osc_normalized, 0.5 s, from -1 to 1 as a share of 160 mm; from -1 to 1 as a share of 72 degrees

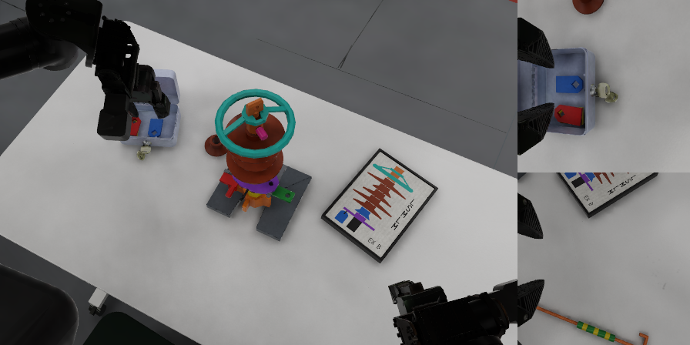R 398 -336 160, 21 5 -98, -70 -69 -19, 51. L 554 276 79, 16 8 -98, -43 90 0, 44. Camera 157 -213 954, 40 22 -89, 49 -87 0

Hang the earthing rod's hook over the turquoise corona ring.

[-0.180, -0.666, -0.418, 0.120, 0.216, -0.208, 0.19, 0.000, 0.000, 0.000, 0.000, 0.000, 0.000, 0.06]
